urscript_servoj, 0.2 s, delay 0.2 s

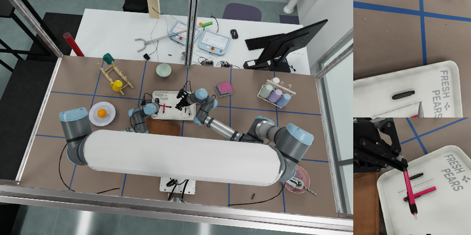R joints 36 -41 68 -41 124 13, 511 49 126, 0 55 -83, 93 -30 -20, 20. L joints -31 -113 -100 -113 -84 -155, 520 206 99, 49 -7 -87, 87 -6 50, 10. Camera -146 8 1650, 35 2 -94, 8 -100 1
servoj([0.6302, -0.7207, 1.1884, -0.7168, 2.1694, 0.2203]) # right
rq_move(198) # right
servoj([-0.5371, -1.9650, -1.7466, -1.9712, -1.4700, -2.7107]) # left
rq_move(227) # left

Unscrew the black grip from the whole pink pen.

servoj([0.6375, -0.7126, 1.1633, -0.6755, 2.1932, 0.1836]) # right
servoj([-0.5301, -1.9786, -1.7316, -1.9878, -1.4566, -2.6654]) # left
rq_move(255) # left
